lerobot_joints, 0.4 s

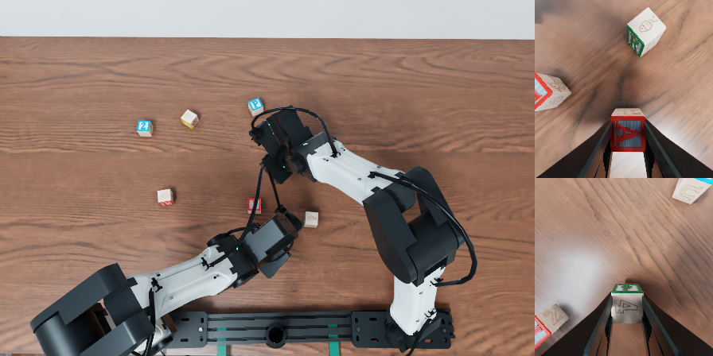R joints 33 116 73 -22 -6 -13, 379 9 41, 30 31 -90, 72 -69 0, 30. L joints -56 85 33 -13 -3 -10, 179 12 34, 30 -30 -91, -70 -72 1, 30. Camera 27 24 892, 34 0 -94, 0 -100 0
{"right_j1.pos": 33.1, "right_j2.pos": 116.4, "right_j3.pos": 73.0, "right_j4.pos": -21.7, "right_j5.pos": -5.9, "right_j6.pos": -12.6, "right_grip.pos": 33, "left_j1.pos": -56.5, "left_j2.pos": 84.8, "left_j3.pos": 33.2, "left_j4.pos": -13.0, "left_j5.pos": -3.5, "left_j6.pos": -10.4, "left_grip.pos": 33}

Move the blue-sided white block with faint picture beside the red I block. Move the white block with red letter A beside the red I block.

{"right_j1.pos": 33.1, "right_j2.pos": 117.2, "right_j3.pos": 71.9, "right_j4.pos": -21.3, "right_j5.pos": -6.0, "right_j6.pos": -12.6, "right_grip.pos": 0, "left_j1.pos": -56.4, "left_j2.pos": 85.5, "left_j3.pos": 32.3, "left_j4.pos": -12.5, "left_j5.pos": -3.5, "left_j6.pos": -10.3, "left_grip.pos": 1}
